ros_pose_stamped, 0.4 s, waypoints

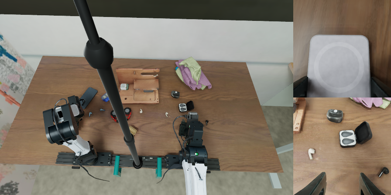R 194 -254 148, 83 -3 -56, -3 -100 1, 35. L 194 435 16, -8 57 -82, 99 15 1, 64. Camera -152 -36 1001, 49 0 -87, 3 -100 1
right_pose: {position: {x: 0.1940, y: -0.2544, z: 0.1476}, orientation: {x: 0.884, y: -0.009, z: 0.467, w: 0.011}}
right_gripper: {position: 0.0348}
left_pose: {position: {x: 0.1937, y: 0.4351, z: 0.0163}, orientation: {x: -0.621, y: -0.724, z: -0.197, w: 0.226}}
left_gripper: {position: 0.0639}

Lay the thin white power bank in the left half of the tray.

right_pose: {position: {x: 0.1939, y: -0.2544, z: 0.1475}, orientation: {x: 0.884, y: -0.008, z: 0.467, w: 0.011}}
right_gripper: {position: 0.0336}
left_pose: {position: {x: 0.2094, y: 0.4126, z: 0.0633}, orientation: {x: -0.652, y: -0.695, z: -0.226, w: 0.202}}
left_gripper: {position: 0.0535}
